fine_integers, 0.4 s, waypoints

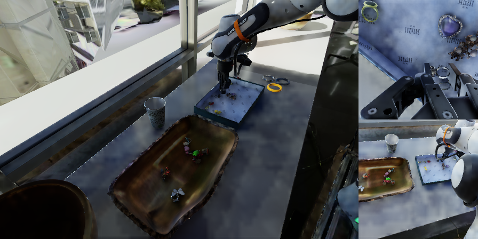R 643 -180 31, -2 0 -100, -79 62 2, 29. Camera 203 568 574, 54 -53 -66, -72 -69 -4
64299,-17969,3072,13660,-28124,-179,2879

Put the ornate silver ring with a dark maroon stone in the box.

64823,-18121,1826,13720,-28293,48,0
